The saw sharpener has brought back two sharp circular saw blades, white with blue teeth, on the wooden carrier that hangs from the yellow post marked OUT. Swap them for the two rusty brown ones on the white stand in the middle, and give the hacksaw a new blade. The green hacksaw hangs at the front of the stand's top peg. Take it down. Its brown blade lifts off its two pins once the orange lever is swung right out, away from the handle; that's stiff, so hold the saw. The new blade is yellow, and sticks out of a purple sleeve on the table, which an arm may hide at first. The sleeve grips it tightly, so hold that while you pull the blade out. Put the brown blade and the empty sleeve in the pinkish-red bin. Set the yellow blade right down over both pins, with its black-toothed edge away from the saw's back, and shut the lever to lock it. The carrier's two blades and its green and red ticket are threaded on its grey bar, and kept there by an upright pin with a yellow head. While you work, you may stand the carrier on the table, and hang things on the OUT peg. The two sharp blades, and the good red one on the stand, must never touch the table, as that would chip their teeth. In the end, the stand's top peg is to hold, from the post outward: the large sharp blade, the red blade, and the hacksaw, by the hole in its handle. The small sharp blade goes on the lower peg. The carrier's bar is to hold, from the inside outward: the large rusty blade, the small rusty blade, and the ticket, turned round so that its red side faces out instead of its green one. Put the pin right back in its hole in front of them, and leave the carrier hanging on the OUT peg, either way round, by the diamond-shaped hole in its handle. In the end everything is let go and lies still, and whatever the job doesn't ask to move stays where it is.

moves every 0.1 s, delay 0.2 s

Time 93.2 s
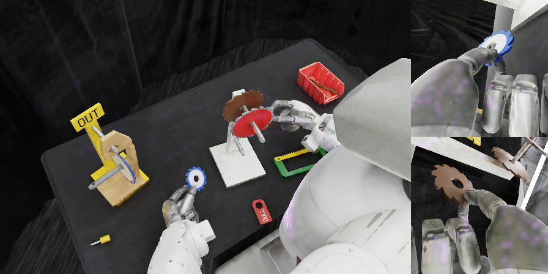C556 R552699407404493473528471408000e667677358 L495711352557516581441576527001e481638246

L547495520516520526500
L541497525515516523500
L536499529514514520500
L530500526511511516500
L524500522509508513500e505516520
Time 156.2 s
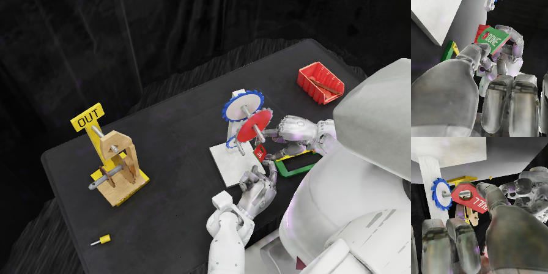C556 R544710380429570487560550437036e657645393 L539705365502507600564423504023e510682244

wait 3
L500500504
L500500509
L500499515
L500500518
Re506507495 L500499515500499500500
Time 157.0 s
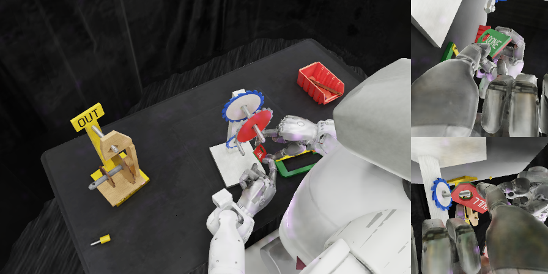C556 R544710380429570487560550437036e657646393 L539706368502507600564423504023e511683247

Re507508494 L500499511e507506507
L500500505500500500476e506505503
L501500501500500499476
hold
hold
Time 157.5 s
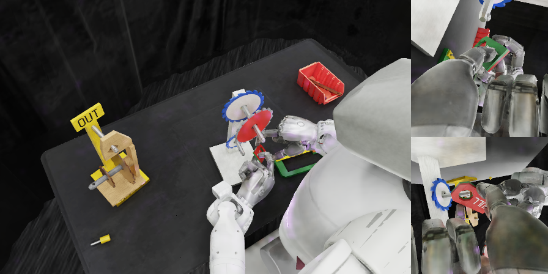C556 R545710380430570487560550437036e658647392 L539705373502507600564423504005e512685251

R500499500500500500514
R500499500500500500513e506506494
R500499500500500500506e506507494
R501502500
R502498501 L500499495
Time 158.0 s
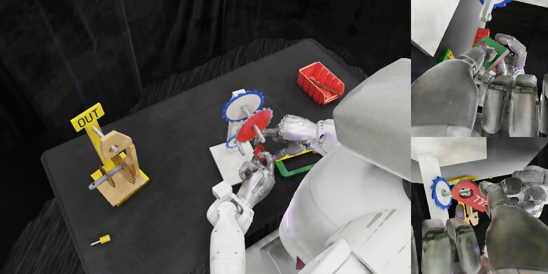C556 R544709380429570487560550437043e660648391 L539706373501507600564423505005e512685250

R504494501 L499499489
R509491502 L496501487499503506498
R512489503 L494502487498507511498
R509492502 L488503483497512518498
R506495502 L484505478495515525498
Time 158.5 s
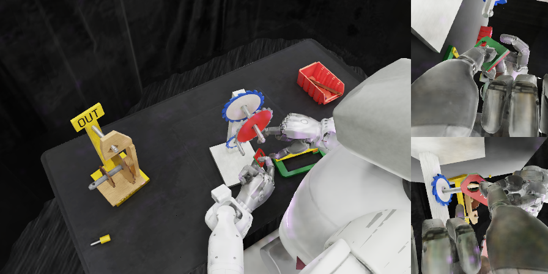C556 R548706381429570487560550437043e663646390 L538706368506509599570428502005e508680247

R503497501 L477507477495516530498
Re505505495 L474508477496517532498
Re505506495 L470506478496517533498
L467503479497517534498e462440510
L464500480498517534498
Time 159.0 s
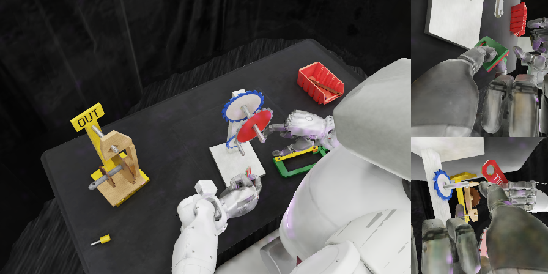C556 R549704381429569487560550437043e666645389 L527710355527528592595475480005e491661247

L463498481498516533498
L462496481498517533498
L460495482497517534498
L455492481496517534498
L450490480496518535498
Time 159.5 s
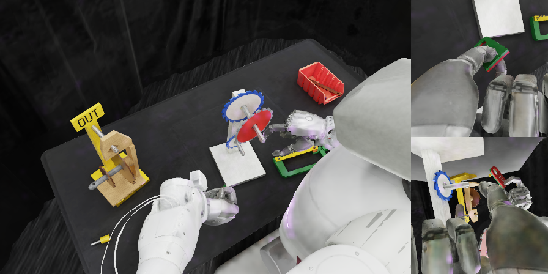C556 R549705381429570487560550437043e666645389 L509711343530553579581530449005e479631252

L446487479494518534498
L444486478492517532498
L444483480491517530498
L445483481490517528498
L445483484488517526498
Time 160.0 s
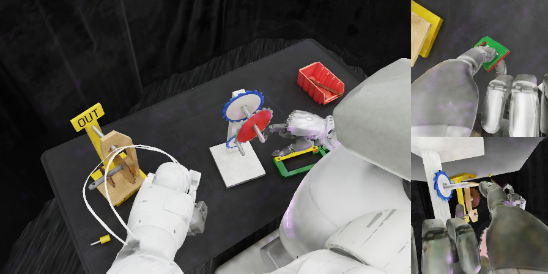C556 R549705381429570487560550437043e666645388 L481706330513578562530556423005e482603261

L444482486486518525498e523459541
Re503504497 L445482490484518524498e527463553
Re503504497 L445482495483519524498
L450485500482518522498
L454487505483517520498
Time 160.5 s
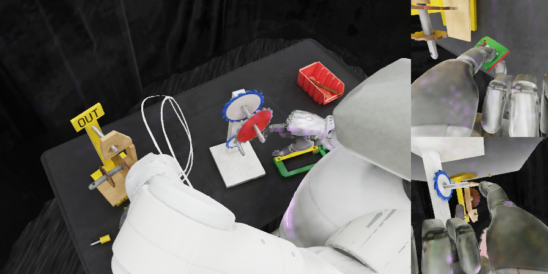C556 R549705381429570487560550437043e667646388 L450697323489592537477533409005e492586281

L462491513486516518498e522506551
L467493519488516517498e522511550
L474494520490515515498
L479496517492512512498
L486498511495507508498
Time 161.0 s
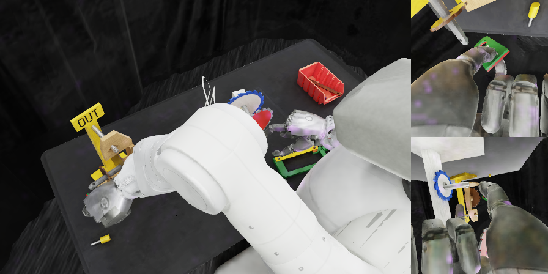C556 R549705381429570487560550437043e667646388 L430692330465592519445497417005e501588303

L492499506497504505498e511508517
L496499503499502503498e510504513
L500500502
hold
hold
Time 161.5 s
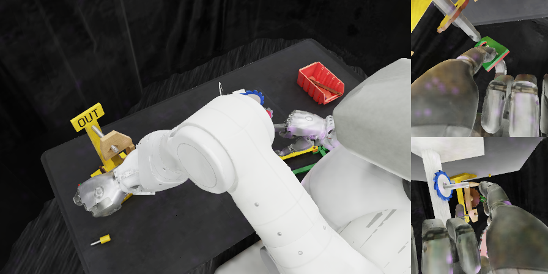C556 R549705381429570487560550437043e667646388 L425691333458589518439487421005e505592310

hold
R504504499499501499500 L502501501501500498498
R508507499498502498500 L504503503502500497498
R518514497496505497494 L506502505
R527521496495508496494 L507501506
R537529494493510493490 L507500507
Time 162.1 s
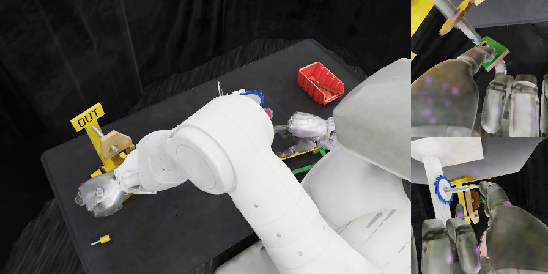C556 R554708380431571488559546433042e669646387 L427692334461590519439490421005e505592310

R544534491491511492492 L507500507e510501510
R544533493492511492494 L506501505503501498498e507498504
R541531495493511493500 L505501505505503496498
R535524498494509494500 L504500505508505492498
R530517501495507494500 L504501505510508488498
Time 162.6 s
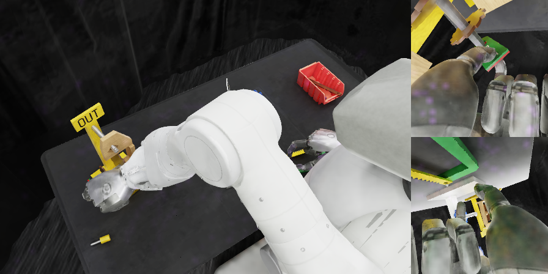C556 R575725377439579490549528417027e676644382 L430693337464590523437495422005e506591311

R520509502497504495500e510496493 L504501504507505492498
R512504502498502496500e508497493 L504500504503501497498
R506502501 L502500503
hold
hold
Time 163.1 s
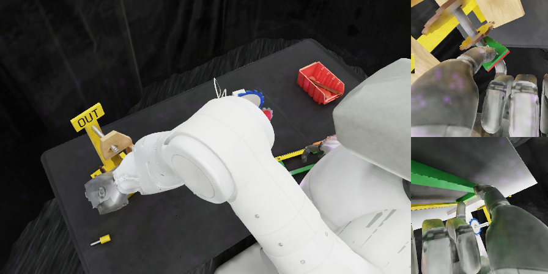C556 R585730378445583490545519413027e680642380 L432693340477591535432511427005e503588305

hold
R496503499 L500500499500500500517
R493506499 L500500499500500500517
R492507499 L500500500500500500510
R493506499
R496504499 L502494498
